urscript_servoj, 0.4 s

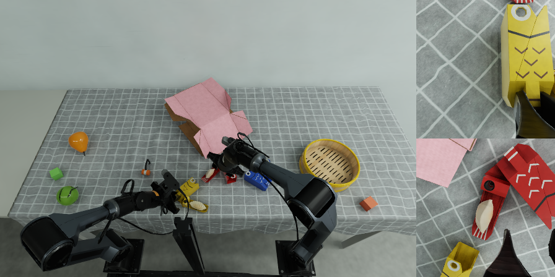R joints 42 101 -72 -2 54 71, 282 -47 92, 17 12 -98, -46 -87 -18, 35. L joints -36 68 -18 -36 11 44, 192 132 46, 37 -41 -83, -73 -68 1, 12. Camera -154 -21 939, 57 3 -82, 2 -100 -2
servoj([0.7248, 1.7561, -1.2535, -0.0329, 0.9502, 1.2335]) # right
rq_move(167) # right
servoj([-0.6243, 1.1892, -0.3219, -0.6264, 0.1934, 0.7709]) # left
rq_move(225) # left

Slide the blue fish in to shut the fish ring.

servoj([0.6111, 1.5095, -0.9560, -0.0220, 0.7829, 0.7531]) # right
rq_move(166) # right
rq_move(255) # left
